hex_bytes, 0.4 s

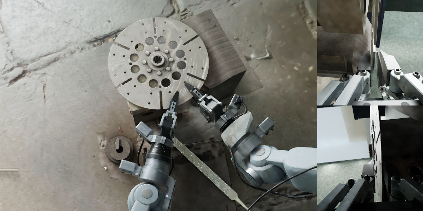R 80 1084 346, -67 9 74, 3 100 -9, 13. L 49 1081 318, 27 8 96, -3 -100 9, 14. Camera 1331, 0 97 26, 100 0 0

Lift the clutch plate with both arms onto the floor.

8017EC8037FC7EE802FFF80080D8028057FB807FFF
